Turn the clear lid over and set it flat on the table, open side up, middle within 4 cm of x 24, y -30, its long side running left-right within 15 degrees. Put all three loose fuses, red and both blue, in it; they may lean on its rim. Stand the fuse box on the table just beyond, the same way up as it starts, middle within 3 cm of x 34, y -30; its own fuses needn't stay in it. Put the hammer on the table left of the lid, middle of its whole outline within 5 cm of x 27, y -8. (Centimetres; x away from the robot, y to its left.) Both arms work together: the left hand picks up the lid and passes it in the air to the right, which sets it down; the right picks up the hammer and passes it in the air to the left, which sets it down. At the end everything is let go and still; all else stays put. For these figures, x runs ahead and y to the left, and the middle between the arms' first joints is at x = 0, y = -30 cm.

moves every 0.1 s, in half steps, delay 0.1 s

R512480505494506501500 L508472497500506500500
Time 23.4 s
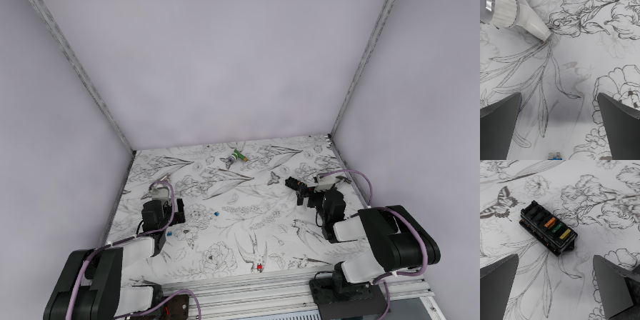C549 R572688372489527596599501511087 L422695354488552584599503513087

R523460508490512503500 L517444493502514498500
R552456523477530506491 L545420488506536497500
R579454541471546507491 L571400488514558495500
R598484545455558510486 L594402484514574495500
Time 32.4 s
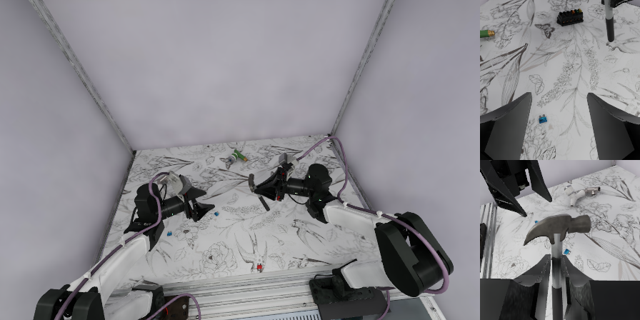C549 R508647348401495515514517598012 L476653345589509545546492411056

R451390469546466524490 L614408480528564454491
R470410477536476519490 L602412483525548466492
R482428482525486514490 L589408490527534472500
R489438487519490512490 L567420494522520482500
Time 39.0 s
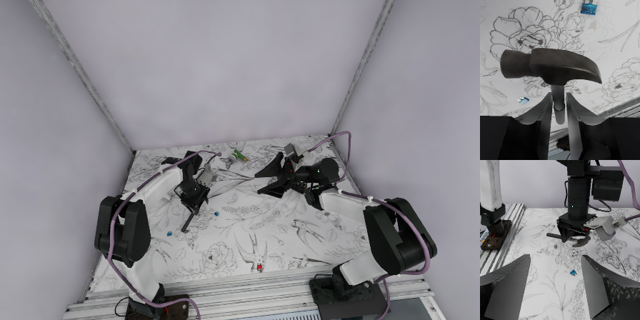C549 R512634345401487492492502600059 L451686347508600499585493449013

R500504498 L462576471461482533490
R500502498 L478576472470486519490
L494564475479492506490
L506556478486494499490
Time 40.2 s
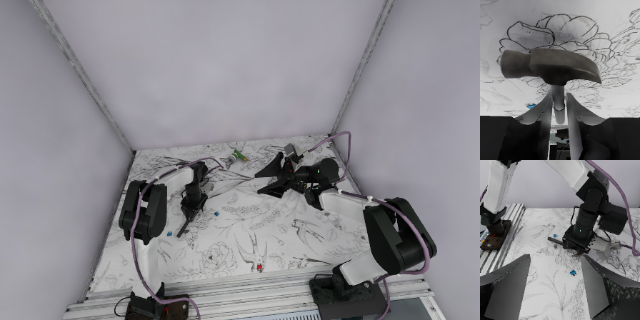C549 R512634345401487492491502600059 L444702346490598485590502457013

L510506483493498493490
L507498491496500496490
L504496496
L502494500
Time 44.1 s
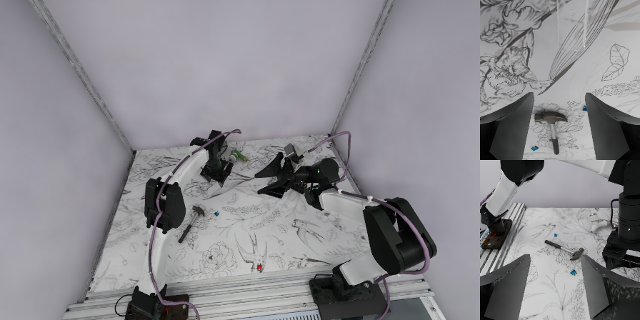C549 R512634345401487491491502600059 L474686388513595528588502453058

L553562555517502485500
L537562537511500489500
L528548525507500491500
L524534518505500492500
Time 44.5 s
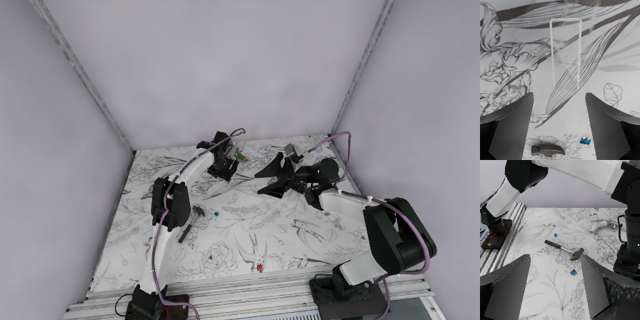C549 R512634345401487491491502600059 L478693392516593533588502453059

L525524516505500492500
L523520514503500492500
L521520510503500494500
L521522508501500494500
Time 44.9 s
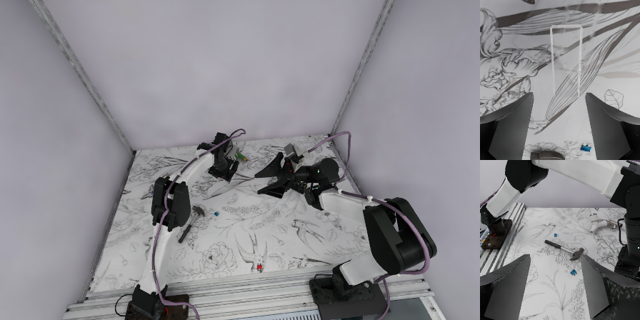C549 R512634345401487491491502600059 L478693394517592535588502453059

L518520506
L516516501
L510506501
L506498501
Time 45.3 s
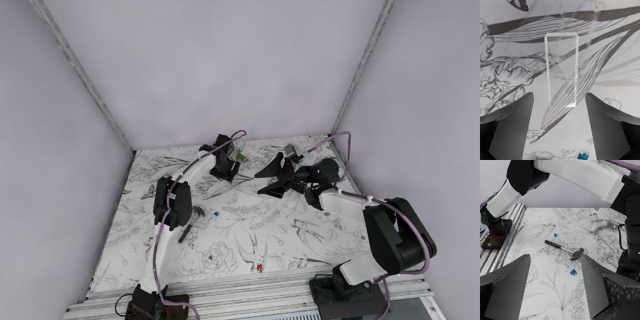C549 R512634345401487491491502600059 L481696394518592535588500453059

L500496500
L498496500
L496496500
L496496500
L496496500
L498496500
L498496500
L498496500
L498496500
L498516500
L500534502500498500500
L500544502
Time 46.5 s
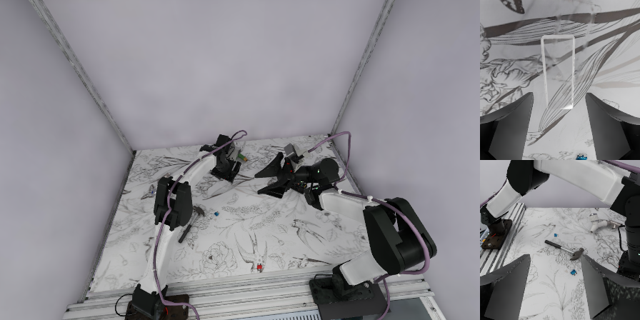C549 R512634345401487491491502600059 L481698394519592534588500453059

L500544504
L501530510
L503520510
L503512510
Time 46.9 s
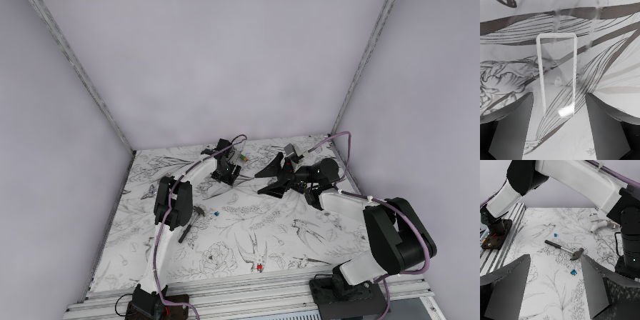C549 R512634345401487491491502600059 L481702394519592534588500453059

L501510508
L499512506
L500512504
L500512502500498500469
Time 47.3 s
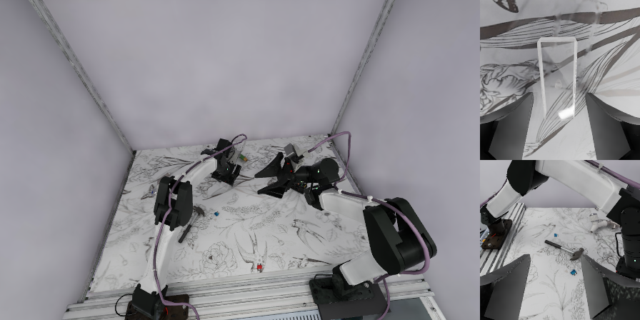C549 R512634345401487491491502600059 L481702394519592535588500453059

L498510502500498502469
L498506500500498502477
L498504500500500502492
L498504500500500502492
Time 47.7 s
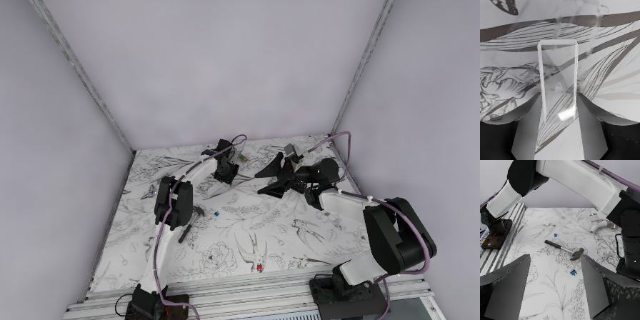C549 R512634345401487491491502600059 L481702395519592535589499454037

L498504500500500502492
L498504500500500502464
L498504498
L498504498
L498504498
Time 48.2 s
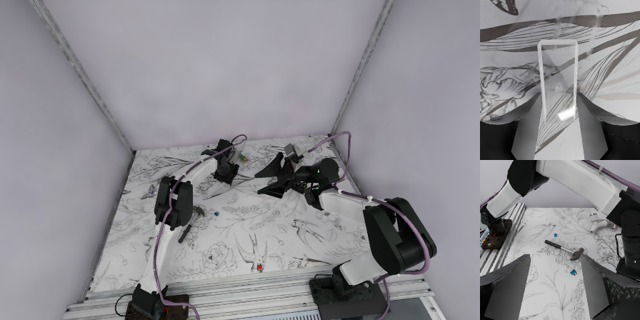C549 R512634345401487491491502600059 L481702395519592535589499454037

L498504498
L498472498
L498440498
L503394486505506492490
L508350477509512485490
L517340449523524468490
L525326426535538451490
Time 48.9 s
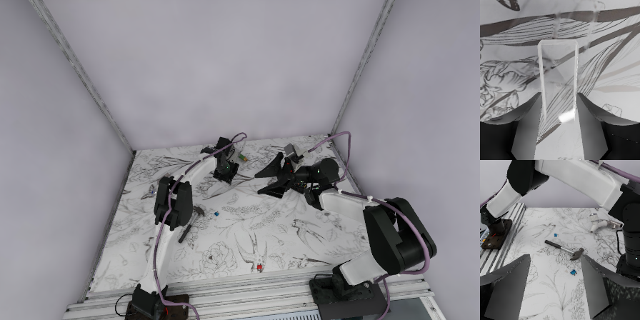C549 R512634345401487491491502600059 L481697392521592534588497452037

L534324415546546438490
L550320438559552427490
L558330455565552424490
L557346451563554423490
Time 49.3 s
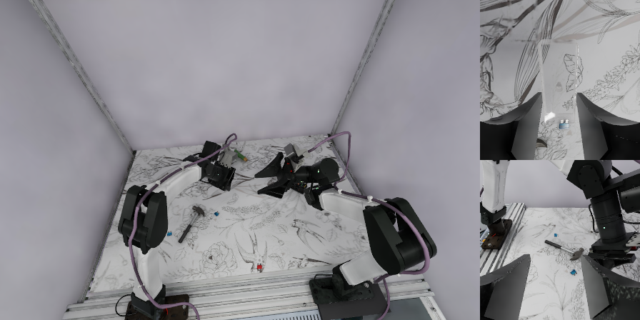C549 R512634345401487491491502600059 L483681374550578539575484436037

L555350443561556423490
L556344437563558423490
L554334431565560424490
L553328424567560424490
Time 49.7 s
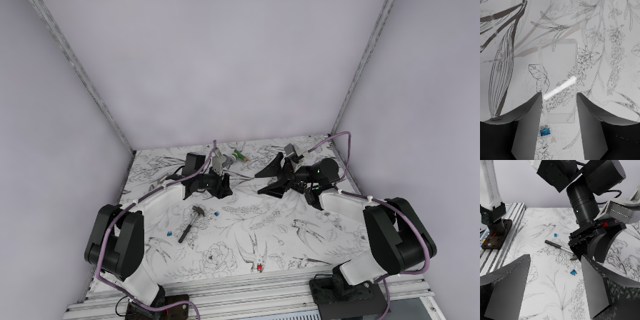C549 R512634345401487491491502600059 L488671363578550538555476420037

L550328416567560424490
L544332410565558426490
L534344415558554433490
L527354422554548441490
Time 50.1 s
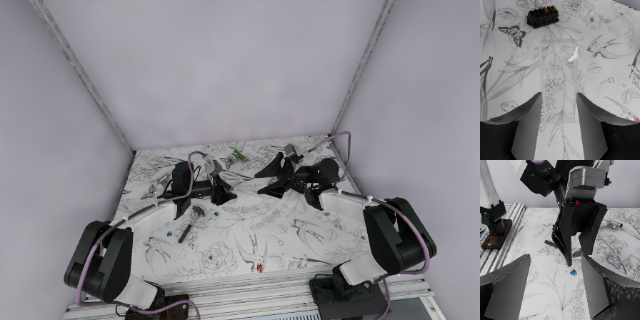C549 R512634345401487491491502600059 L495658352595514526529480406037

L518370437548538454490
L511392447541530464490
R480500498 L503426462530522479490
R460498496 L498452476519514488490
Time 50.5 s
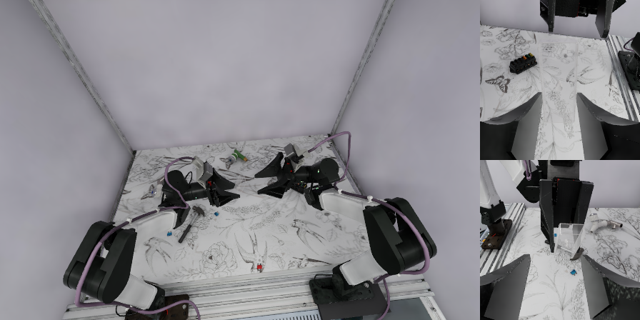C549 R512634345401487491491502600059 L497644346599491513513493401037

R452496498500500500505 L497468484511510493490
R448492499502502500505 L497476490508506497490
R467484509504504500500 L497482492506504499490
R481480514506506503500 L496486496
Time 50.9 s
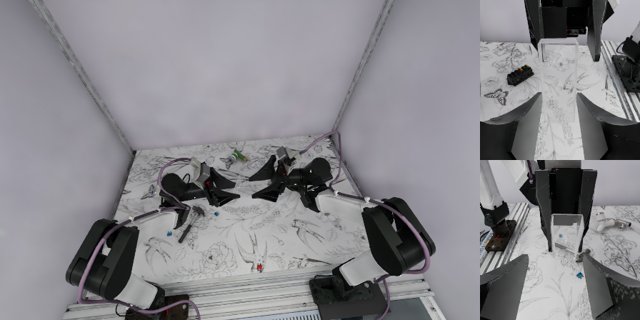C549 R506636343401488490489506599064 L498642344599489509509497400037

R489478513508506503500 L496486496
R491476509510504503500 L496486496
R491476507510502503500 L498486498
R493474505510502503500 L498486498
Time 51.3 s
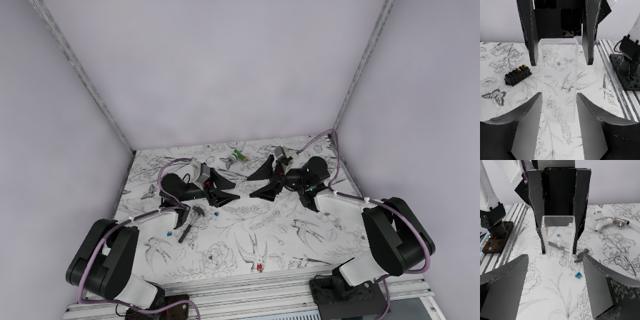C549 R506637345401489492491506599064 L498642343599489508507496400037

R494476503510500503500 L498486500
R496482500506500503500 L498486500
R498490498 L500490502
R500494496 L500494504
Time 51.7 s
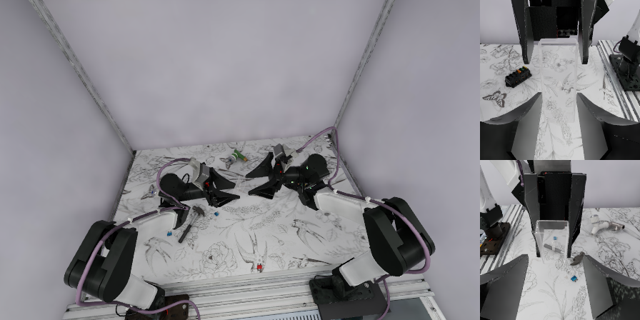C549 R505634345401488492492503600064 L497641343599488507507498400037

R502494498 L500498504
R502494498 L500498504
R502494498 L502498504
R502494498 L502498504
R502496498
hold
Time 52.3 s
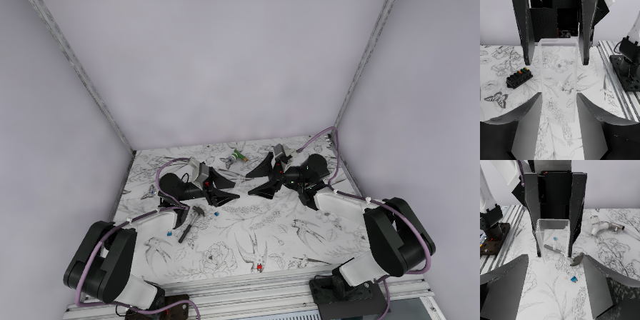C549 R505634345401488492492503600064 L497640343599488508507499400037

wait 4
R480496496
R460492494
R450490494
R450496496
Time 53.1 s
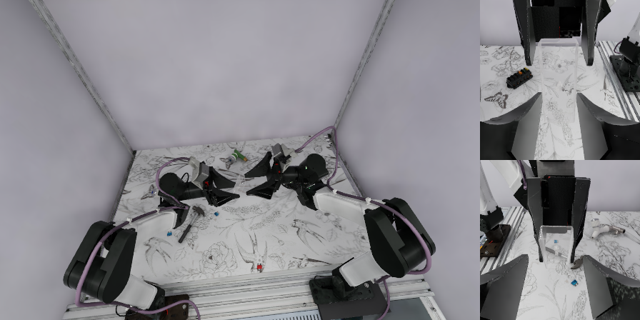C549 R501631343401486490489501599064 L497640343599488508507498400037

R469508505496504498500
R485516511496506496500
R493518513496506496500
R495518512496504496500
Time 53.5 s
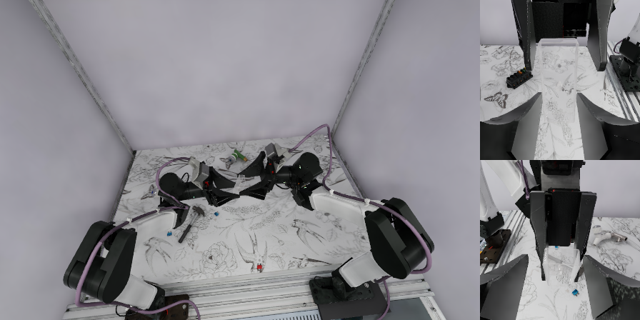C549 R498630343401486490490500600064 L497640343599488508507498400037

R495516510496502496464
R495514508496502496464
R495514508496502498474
R496514504498500498491
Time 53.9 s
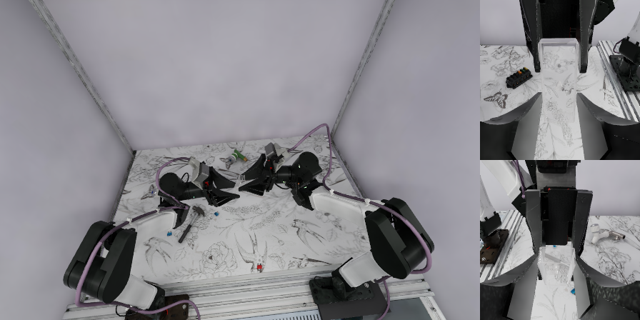C549 R497630344401487492491501600038 L497640343599488507507498400037

R496512502498500498491
R496512502498500498491
R496512502
R496512502
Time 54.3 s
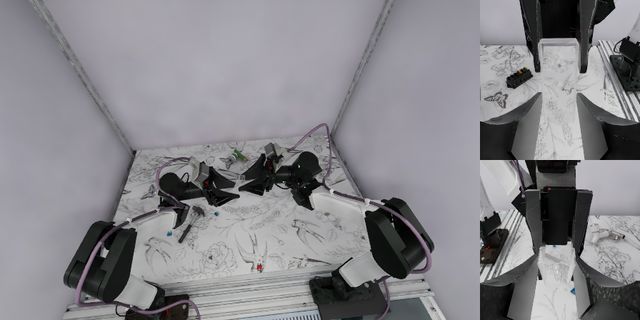C549 R497631344401487492492501600038 L497640343599489508507498400037

R498510502
R498508500
R498506498
R498506498 L500496500500498498522
R498506498 L500496500500500498522
